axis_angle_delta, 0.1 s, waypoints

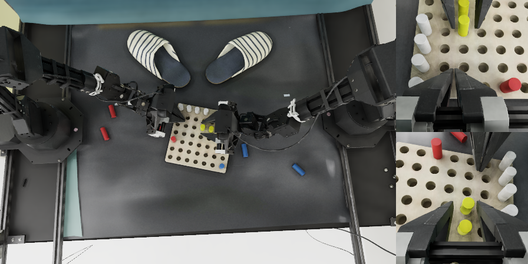R -20 -3 37, 16 79 -59, 99 -12 12, 28. L 12 65 29, -19 -72 -66, -97 24 1, 0. Camera -219 23 875, 22 -1 -98, -5 -100 0

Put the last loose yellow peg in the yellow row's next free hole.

right position: 0.0 0.0 1.5; rotation: 0.88 0.24 0.42 0.7; gripper: 2.8
left position: 0.0 -0.1 1.0; rotation: 0.77 -0.63 -0.10 0.7
